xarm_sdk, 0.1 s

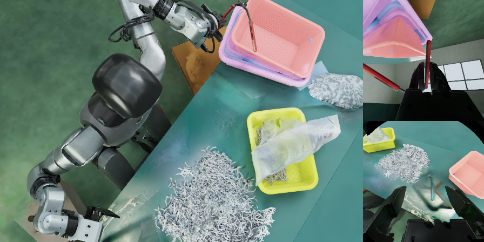R 171 -270 192, 72 34 -61, 42 -91 -1, 82. L 27 426 218, 3 80 -60, -97 18 18, 9. Camera 310 -146 1169, -18 23 -96, 79 61 0
right.set_servo_cartesian([171.4, -270.2, 191.6, -178.7, -52.4, 23.8])
right.set_gripper_position(850)
left.set_servo_cartesian([27.4, 425.6, 217.9, 163.0, 51.2, -114.0])
left.set_gripper_position(98)

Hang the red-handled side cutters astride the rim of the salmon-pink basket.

left.set_servo_cartesian([13.0, 453.9, 224.8, 158.2, 60.6, -115.4])
left.set_gripper_position(0)
